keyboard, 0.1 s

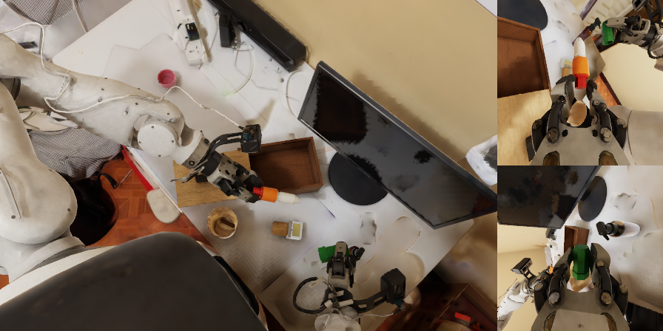R 201 859 53, 24 54 81, 22 78 -59, 31. L 11 856 176, 76 48 -44, -5 -63 -77, 20. Camera 1041, 0 96 27, 100 0 0

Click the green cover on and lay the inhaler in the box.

R> w6 i1 e1 x31 L> q1 x20
